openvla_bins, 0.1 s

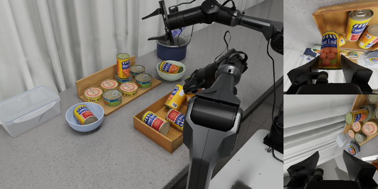R 21 -237 935, -95 22 20, 28 90 33, 68. L 176 -35 885, -28 22 93, -80 49 -36, 54. Camera 623, 0 -82 -57

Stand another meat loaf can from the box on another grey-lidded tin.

128 128 128 128 128 128 176 123 120 127 135 130 116 34
